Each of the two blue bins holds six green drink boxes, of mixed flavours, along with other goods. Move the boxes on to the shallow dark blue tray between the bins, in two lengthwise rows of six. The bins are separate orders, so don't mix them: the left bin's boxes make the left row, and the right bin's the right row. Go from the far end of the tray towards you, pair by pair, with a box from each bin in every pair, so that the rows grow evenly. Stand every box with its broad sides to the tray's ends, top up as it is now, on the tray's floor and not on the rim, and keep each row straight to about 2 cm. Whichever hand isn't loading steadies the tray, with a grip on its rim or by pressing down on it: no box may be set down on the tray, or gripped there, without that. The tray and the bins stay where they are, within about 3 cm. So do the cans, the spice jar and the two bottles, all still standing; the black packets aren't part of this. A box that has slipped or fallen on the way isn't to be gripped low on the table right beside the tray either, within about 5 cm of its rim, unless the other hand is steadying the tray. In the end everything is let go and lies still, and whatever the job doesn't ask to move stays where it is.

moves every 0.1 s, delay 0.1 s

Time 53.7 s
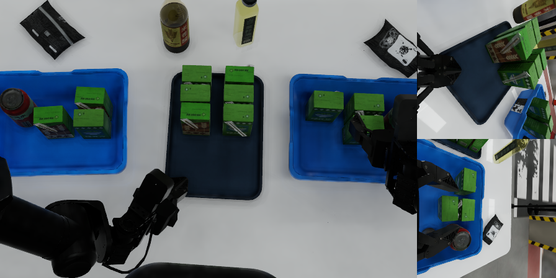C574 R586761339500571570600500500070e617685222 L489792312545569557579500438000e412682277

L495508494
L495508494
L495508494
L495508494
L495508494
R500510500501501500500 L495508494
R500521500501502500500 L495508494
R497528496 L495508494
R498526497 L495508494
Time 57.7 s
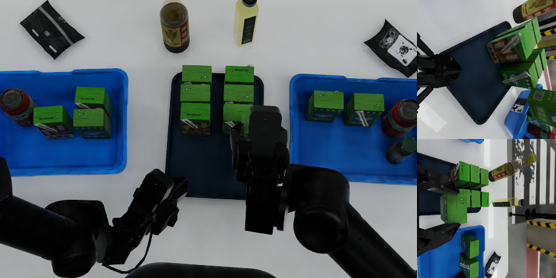C574 R521751330503570571600500496056e584711233 L489792312545569557579500438000e412682277

R487551506e477511494 L495508494
R491543504e481508495 L495508494
R497532506 L495508494
R500525508 L495508494
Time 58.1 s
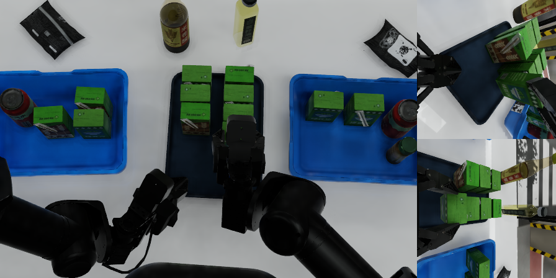C574 R517770333503571570600500496056e576714232 L489792312545569557579500438000e412682277

R500515506 L495508494
R501508504 L495508494
R500503502 L495508494
L495508494
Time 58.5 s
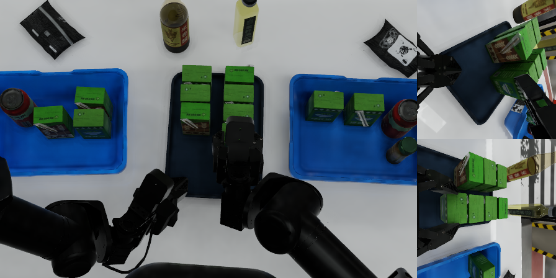C574 R517774335504571570600500495056e575714232 L489792312545569557579500438000e412682277

L495508494
L495508494
L495508494
L495508494
L495508494
L495508494
R500501500500500500516 L495508494
R500500500500500500516 L495508494
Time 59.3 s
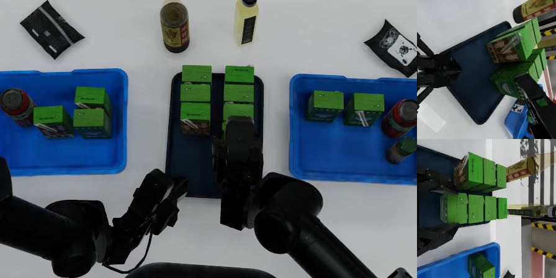C574 R517775335503571571600500495058e575714232 L489792312545569557579500438000e412682277

R500500499500501500512 L495508494
R500499500500501500505 L495508494
R499491491 L495508494
R499482482 L495508494
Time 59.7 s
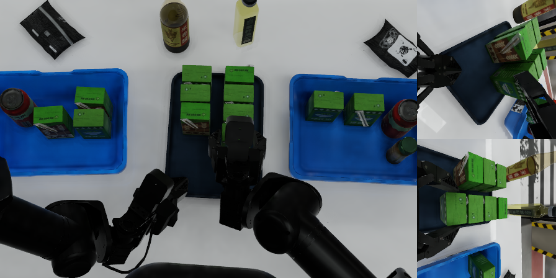C574 R517773333504571570600500494071e575715231 L489792312545569557579500438000e412682277

R499481480 L495508494
R499482482 L495508494
R500490490 L495508494
R500497497 L495508494
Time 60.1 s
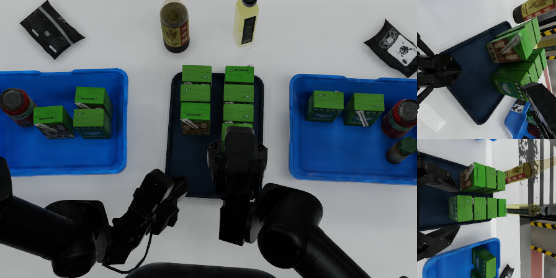C574 R516766327504571571600500495071e577715228 L489792312545569557579500438000e412682277

L495508494
L495508494
L495508494
L495508494
L495508494
L495508494
R500501495500497500460 L496495495498499502540
R499501491500495500460 L497483496498498502540
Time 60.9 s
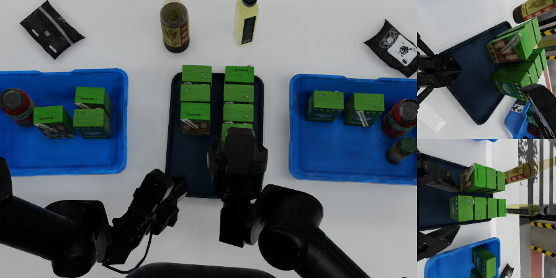C574 R516766326503571571600500496063e579714227 L489792311544570556579500439007e410680278

R499504485500492500460 L490461492500493500540
R497505481500489500460 L483447486500489500540
R500509480500488499468 L479443485499488499534
R501511481500487500481 L480439492500488499522e460473482
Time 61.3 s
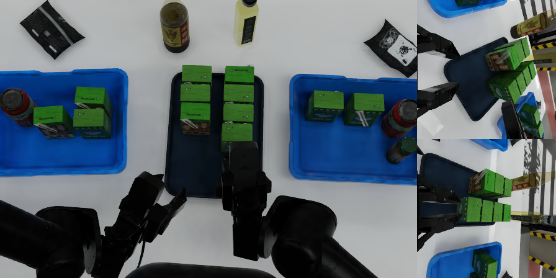C574 R516769320493571570599500510004e587711224 L481773307535571562587501451061e401671276

R503515482500486500500 L470448507500485499510e459475476
R504517485500487500500 L465455522500484498500
R505520486500487500500 L459474536500485500500
R507522488500487499500 L458488545501486500500
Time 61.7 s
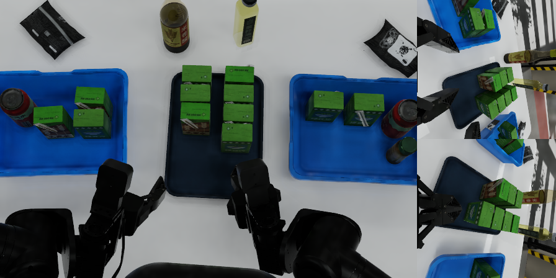C574 R517775313478570568595501530000e596706222 L466757314520571567596500471070e388662268

R508523488499487499500 L455497549502487500500e486495485
R507522489499487499500 L455499551501487500500e489498487
R508519493500490499500 L456505548500486500500
R506516494500491500500 L459508546502487500500
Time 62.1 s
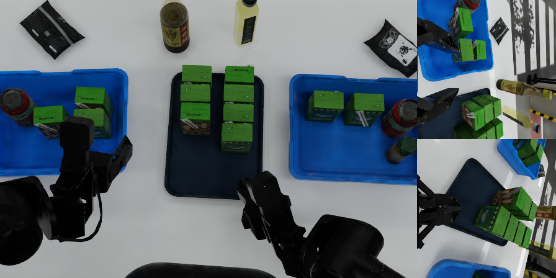C574 R520784309467571562588500547000e602701222 L448758333507571570600500490070e384659265

R504511495500493500500 L470510533501491501500
R504508497501496499500e501499497 L480510522500494501500
R501504499e499501497 L492505511
R499502499 L498501503
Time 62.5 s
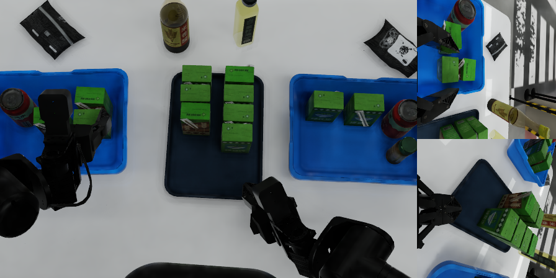C574 R521788307463571560585499553000e604700222 L438761343499571571600501500070e385660266

R498499501
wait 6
R497506505 L500510500
R495513509 L501521501
R497514505 L499526500
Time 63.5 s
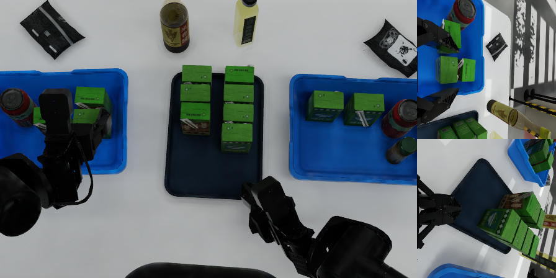C574 R520790309463571560585500553000e602701222 L439765344500571571600500500070e387662267

R500512501 L499524500
R502510498 L499522500
R502509497 L500521500
R503508495 L499512500
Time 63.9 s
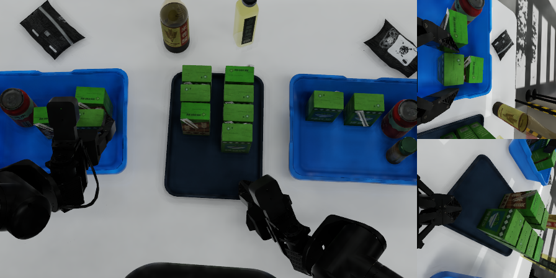C574 R519792310462569561585500553000e600703223 L439774344500571571600500500070e390667269

R503508494 L499504500e499505496
R503508493 Le498503496
R503508493 L497500500
R503508493 L498500500
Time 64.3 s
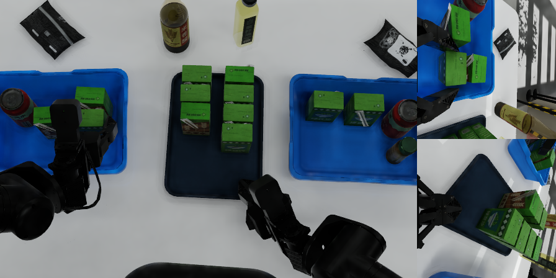C574 R519792310462569561585500553000e600703223 L440775344500571571600500500070e391669269

R504508493 L498500500
R504508493
R503508493
R503508493 L499500500500500500475
R504508493 L499500500500500500475
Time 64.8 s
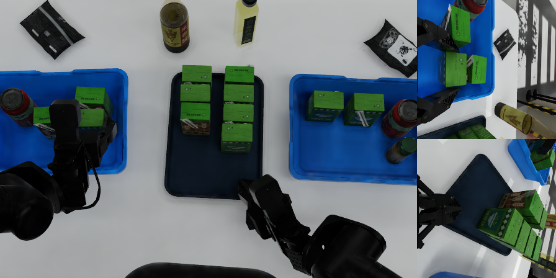C574 R519792310462569561585500553000e600703223 L439775343500571571600500500066e391669269

R504508493 L500499500500500500480
R503508493 L501500500500500500487
R503508493 L501487499500500500488
R504508493 L501475499500500500488
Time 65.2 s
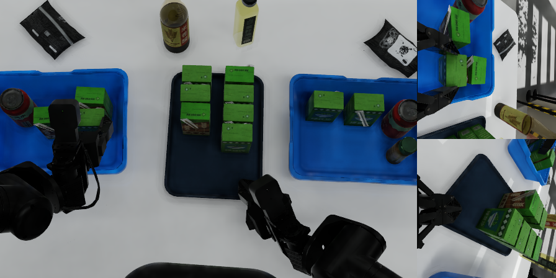C574 R519792310462569561585500553000e600703223 L439774342499571570600501500058e389667268

R504508493 L501454502
R503508493 L502440502
R503508493 L506433502502501499490e475474476
R504508493 L510433501502502498490e478480474
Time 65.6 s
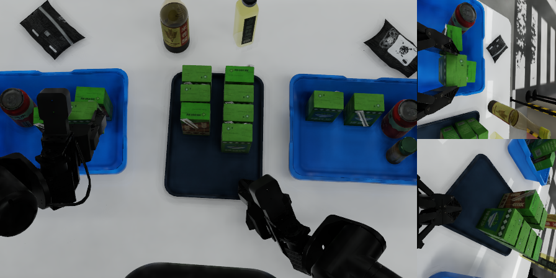C574 R519792310462569561585500553000e600703223 L439754342499572570600502500057e383659264

R504508493 L532452496502502498490
R503508493 L552470492
R503508493 L566490484500503499490
R504508493 L564498484
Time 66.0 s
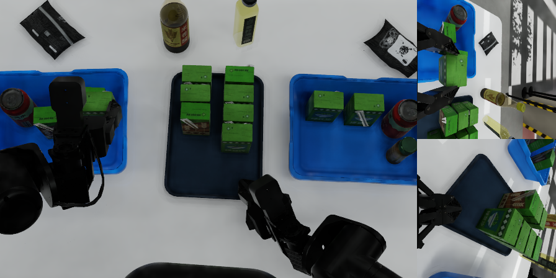C574 R519792310462569561585500553000e600703223 L455740338500571571600501499057e385658266

R504508493 L564503483e536526529
R503508493 L564503484500502499490e539530525
R503508493 L559517488
R504508493 L554528493501502498490
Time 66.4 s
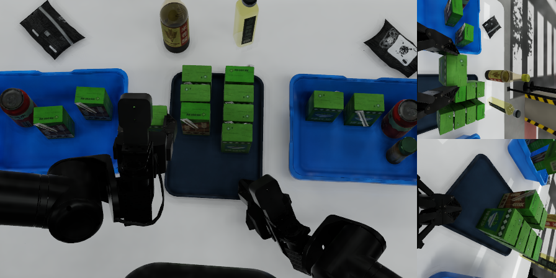C574 R519792310462569561585500553000e600703223 L481744332502571571600501496056e401668277

R504508493 L537545498
R503508493 L524554504
R503508493 L512550507500500501490
R504508493 L508540507
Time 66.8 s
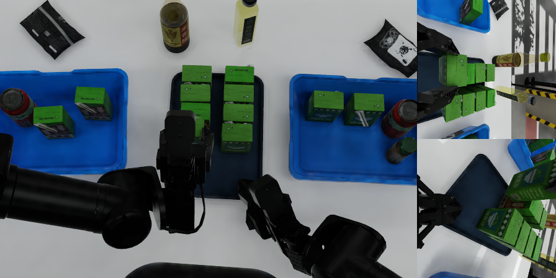C574 R519792310462569561585500553000e600703223 L493764332504571570600500494056e415680280

R504508493 L503528509e510519492
R503508493 L501523509e506517492
R503508493 L500515507
R504508493 L501509503
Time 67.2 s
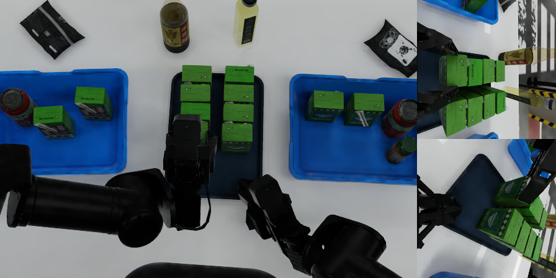C574 R519792310462569561585500553000e600703223 L493774335503571571600501495056e420686278

R504508493 L502503501
R503508493 L502500501
R503508493
R504508493
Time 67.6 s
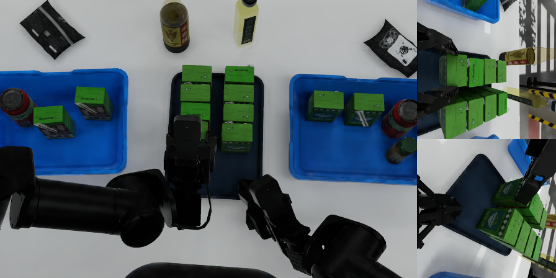C574 R519792310462569561585500553000e600703223 L494775336503570571600500495056e420687278

R504508493
R503508493
R503508493
R504508493
R504508493 L501500500500500500516
R503508493 L501499500500500500516
R503508493 L500499500500500500512
R504508493 L500500500500500500505
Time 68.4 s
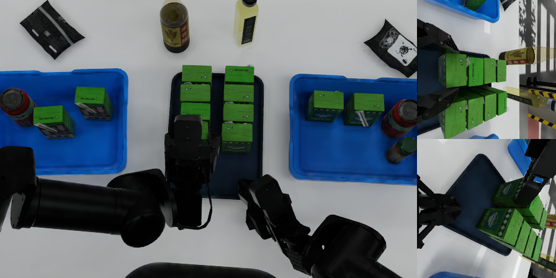C574 R519792310462569561585500553000e600703223 L494775336504570571600500495070e420687278

R504508493 L499490490
R503508493 L498480480
R503508493 L487471475
R504508493 L476465473
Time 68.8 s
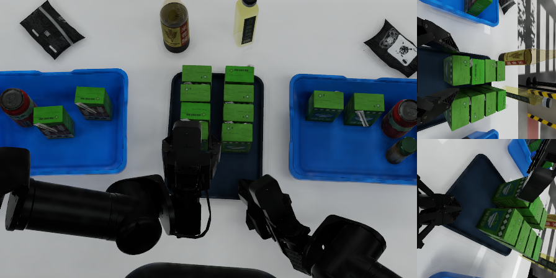C574 R519792310462569561585500553000e600703223 L492767329504570571600500495070e414684277

R504508493 L456475492499499500500
R503508493 L444488510499498500500
R503508493 L433493519500497501500e450482472
R504508493 L436494517500498500500e453484467
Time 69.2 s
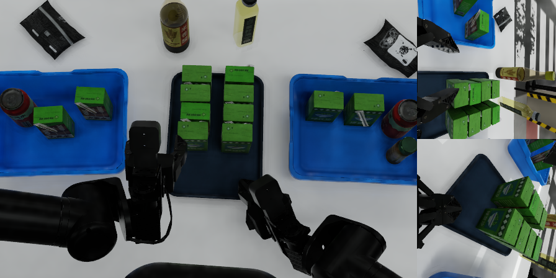C574 R519792310462569561585500553000e600703223 L471760330503571571600500496070e397675271

R504508493 L434494518500496500500
R503508493 L436493518500497500500
R503508493 L436493519500497500500
R504508493 L434494519500497501500
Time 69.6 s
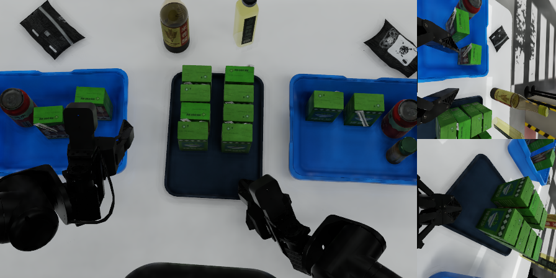C574 R519792310462569561585500553000e600703223 L445758337501571570600499500070e382668258

R504508493 L435500519501497501500e481490472
R503508493 L436506518501497501500e486495476
R503508493 L451512511499497501500
R504508493 L466511508
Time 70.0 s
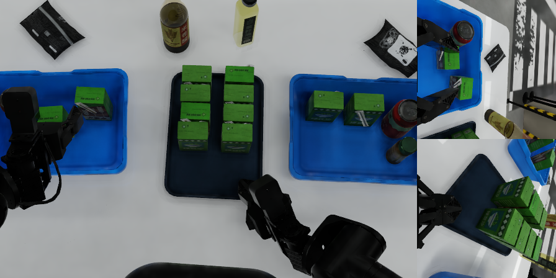C574 R519792310462569561585500553000e600703223 L421760344498571571600500503070e376664250

R504508493 L485506504
R503508493 L492503500
R503508493 L499501499
R504508493
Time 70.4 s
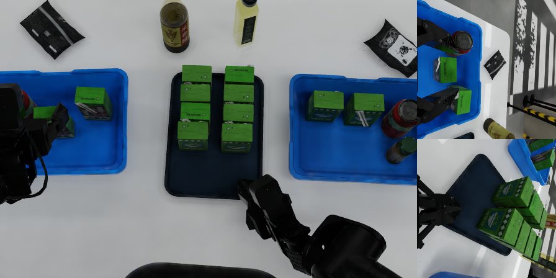C574 R519792310462569561585500553000e600703223 L417761345498571571600500503070e376664250

R504508493 L498501499
R503508493 L498501499
R503508493
R504508493
R504508493
R503508493 L500511500500499500500
R503508493 L500521499500498500500
R504508493 L502526498
R504508493 L501525499
R503508493 L500522500
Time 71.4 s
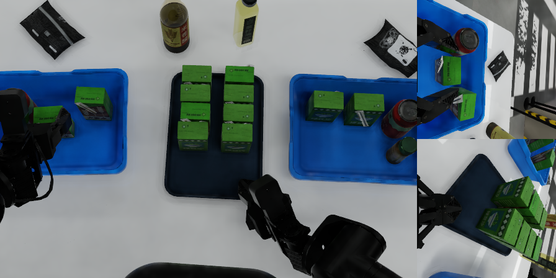C574 R519792310462569561585500553000e600703223 L417770345496571571600500505070e378668252

R503508493 L500520499
R504508493 L500511500
R504508493 L501504500
R503508493 L502499501
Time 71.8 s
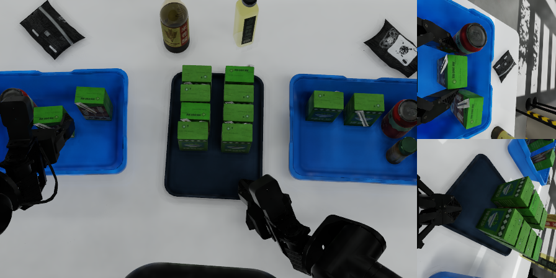C574 R519792310462569561585500553000e600703223 L417775345496571570600500505070e380671254

R503508493 L502499501
R504508493 L502499501
R504508493 L502499501
R503508493 L502499501
R503508493
R504508493
R504508493
R503508493 L500500500500500500475
R503508493 L500500500500500500475
R504508493 L500499500500500500480
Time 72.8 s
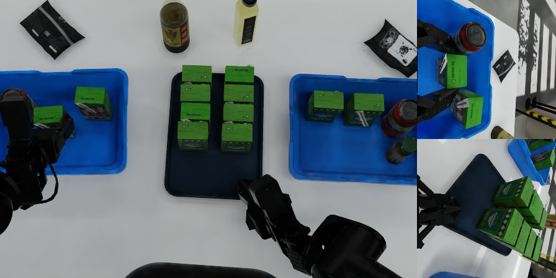C574 R519792310462569561585500553000e600703223 L417775345496571571600500505057e380671254

R504508493 L500500500500500500489
R503508493 L501488499500500500490
R503508493 L502475497500500500491
R504508493 L514458501501500500491
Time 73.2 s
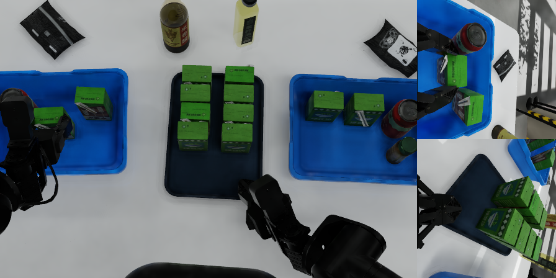C574 R519792310462569561585500553000e600703223 L418771343496572570600501505055e379668253

R504508493 L527448502
R503508493 L538443503502502498490
R503508493 L539444503502502499490
R504508493 L545453497502502499490
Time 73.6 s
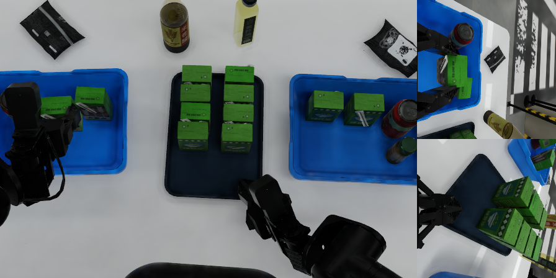C574 R519792310462569561585500553000e600703223 L430751343496572570600501504055e377664252

R504508493 L551460492502503499490e505504508
R503508493 L556479481500503499490e511514513
R503508493 L558492476500502499490
R504508493 L560500471500503499490
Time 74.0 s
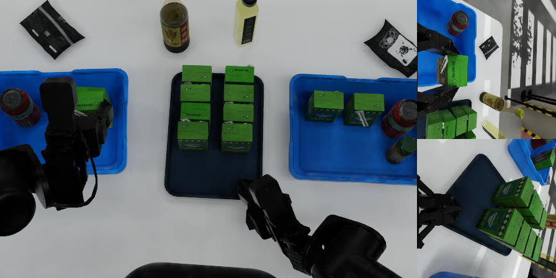C574 R519792310462569561585500553000e600703223 L451741337498571571600501502054e381667257

R504508493 L559500471500503499490
R503508493 L558503470
R503508493 L558503471500503499490e535533518
R504508493 L555517476500503499490e537537512
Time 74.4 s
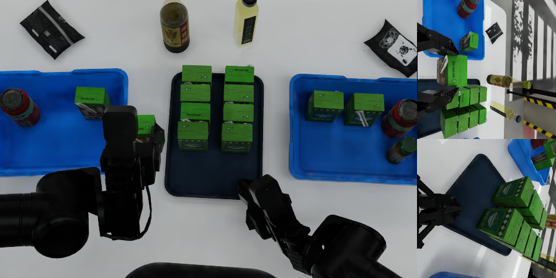C574 R519792310462569561585500553000e600703223 L475741325501570571600501498054e393677266

R504508493 L550530482500502499490
R503508493 L534546493499502500490
R503508493 L522556501
R504508493 L509550506e520526490
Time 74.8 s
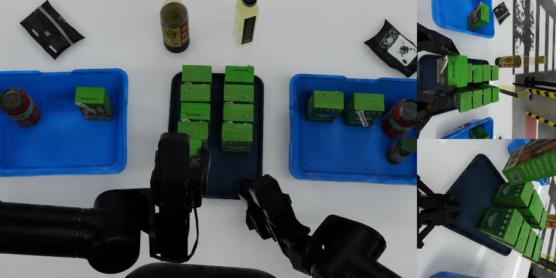C574 R519792310462569561585500553000e600703223 L492758322504571571600500495054e407690268

R504508493 L506541506500501501490e515521489
R503508493 L501530509
R503508493 L500524509
R504508493 L500515507
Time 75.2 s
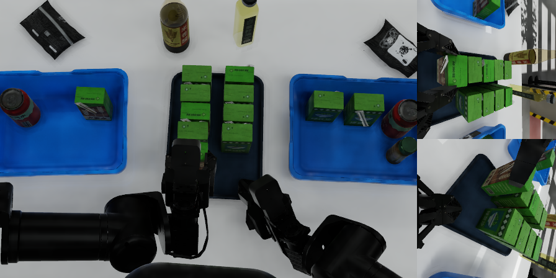C574 R519792310462569561585500553000e600703223 L494772324504571570600500494054e412696266

R504508493 L499510503
R503508493 L500505501
R503508493
R504508493
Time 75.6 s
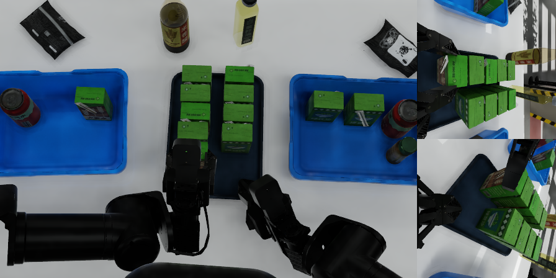C574 R519792310462569561585500553000e600703223 L494775325504571570600500494054e414698265

R504508493
R503508493
R503508493
R504508493
R504508493
R503508493 L500500500500500500518
R503508493 L500500500500500500518
R504508493 L500499500500500500514
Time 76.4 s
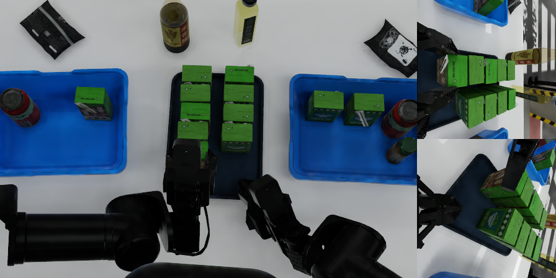C574 R519792310462569561585500553000e600703223 L494775325504571571600500494065e414698265

R504508493 L499500499500500500506
R503508493 L499491491
R503508493 L498483482
R504508493 L500481480
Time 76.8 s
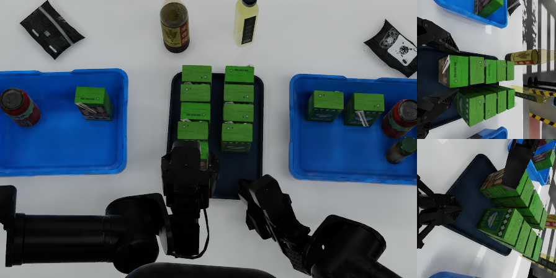C574 R519792310462569561585500553000e600703223 L493771321504570571600501494071e412697265

R504508493 L499482482
R503508493 L499490490
R503508493 L500497497
R504508493
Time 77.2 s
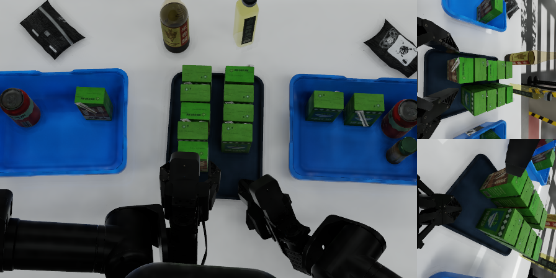C574 R519792310462569561585500553000e600703223 L493767317504571571600500494071e410696264

R504508493
R503508493
R503508493
R504508493
R504508493
R503508493
R503508493
R503496495498501499540 L500501496500502500460
R502485496498501499540 L500501493500504500460
R509465491499505500540 L499503489500507500460
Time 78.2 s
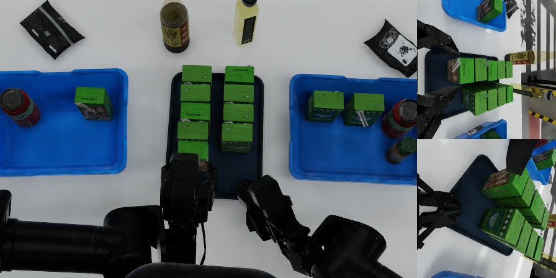C574 R520790309463571560585500552026e602701222 L493767315506571571600500491044e408696264

R516451484500509500540 L499503486500509500460
R518446483500510500533 L498506485500510500468
R518444487500510500522 L499508487500511500480
R525447504501511500510 L496511490500512500500
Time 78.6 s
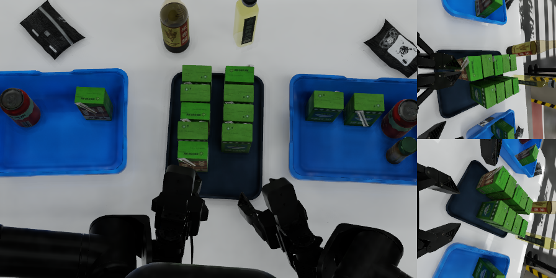C574 R528769304473572565592500538068e610695218 L493769310516570569597500477000e403693262

R531453516501513500500e512486494 L496512493500512500500e485494492
R536471534501513500500e503497501 L494515496500511501500
R536487545501512500500 L494517498499510500500
R539496552501512499500 L492519501500510500500
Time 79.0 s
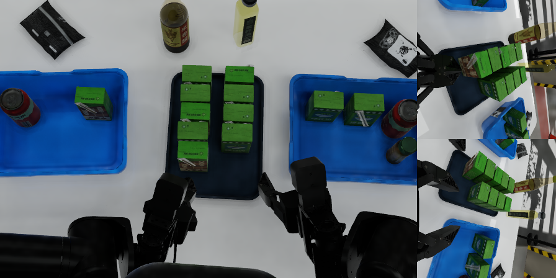C574 R541757315485571568598501521071e612691219 L492775307529571565592499460000e398691260

R537498554501511499500 L491519504501511501500
R537500553501511499500 L491520504500511501500
R537501553501511500500 L491519505500510501500
R535507550500511500500 L492517504500508501500
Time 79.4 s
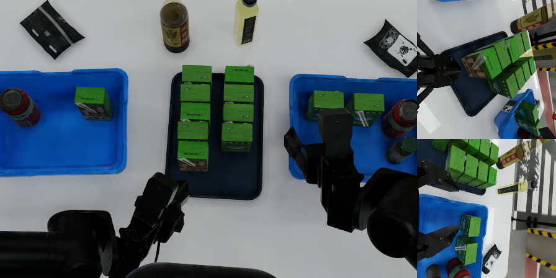C574 R555757337496571570600500506071e608695227 L489783308539570559584500445000e396689260

R533510547500511500500 L493515503500507501500
R524511534500508500500 L495510503500505500500
R516510522500505499500 L495507503500504500500
R507506510e491506505 L498503502
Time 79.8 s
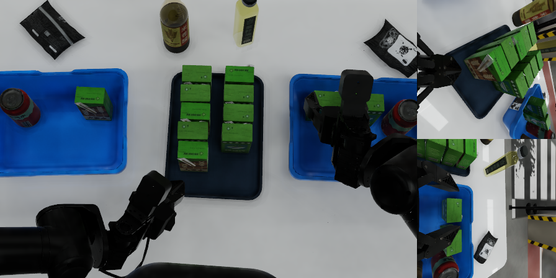C574 R566761351505571571600500494071e603697235 L488787309544571555579499438000e395688260

R502502503e495504500 L498501501e499503496
Le499503496
R501502499
R501502499
